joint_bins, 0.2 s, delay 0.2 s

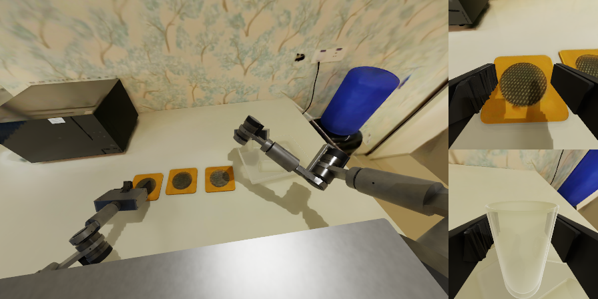R joints 146 -95 -109 -68 -28 96 54, 653 -253 144, 68 -48 -55, -43 -87 24, 62. L joints 101 92 -58 -108 43 53 -62, 467 333 65, 80 -6 -60, -8 -100 -1, 72. Base. Head -8 49. Camera 85 -9 683, 65 -8 -75, -13 -99 -1

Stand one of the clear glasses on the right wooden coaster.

118 126 91 113 109 114 156 175 128 128 128 128 128 128 128 255 128 128 128 128 128
